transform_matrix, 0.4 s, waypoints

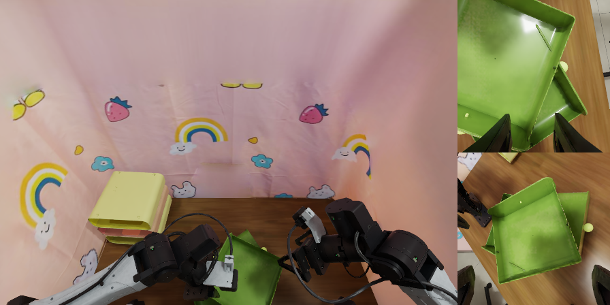R 127 -129 304, 21 64 -74, 64 -66 -39, 98. L 68 66 217, -12 -50 -86, -99 11 7, 36. Camera -71 47 878, 69 -2 -72, -1 -100 2
right matrix: 0.737 0.643 0.207 0.127 0.396 -0.660 0.639 -0.129 0.547 -0.389 -0.741 0.304; gripper: 0.098
left matrix: -0.064 -0.991 -0.116 0.068 -0.858 0.114 -0.501 0.066 0.510 0.068 -0.858 0.217; gripper: 0.036

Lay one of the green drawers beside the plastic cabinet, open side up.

left matrix: -0.297 -0.940 -0.166 0.049 -0.824 0.341 -0.452 0.043 0.482 0.003 -0.876 0.194
